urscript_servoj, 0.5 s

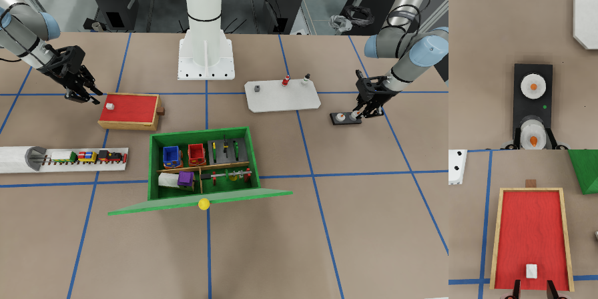R joints 37 -105 115 -40 121 -14, 307 -401 109, 2 34 -94, 100 -6 0, 37. L joints -49 -74 -101 -129 -123 36, 356 628 47, 0 0 -100, -100 -5 0, 34. Camera 804 7 707, -41 7 -91, 6 100 5
servoj([0.6506, -1.8319, 2.0016, -0.6991, 2.1119, -0.2495]) # right
rq_move(146) # right
servoj([-0.8605, -1.2958, -1.7625, -2.2541, -2.1381, 0.6239]) # left
rq_move(157) # left

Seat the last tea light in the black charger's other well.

rq_move(145) # right
servoj([-0.8505, -1.3050, -1.7396, -2.2719, -2.1320, 0.6136]) # left
rq_move(255) # left
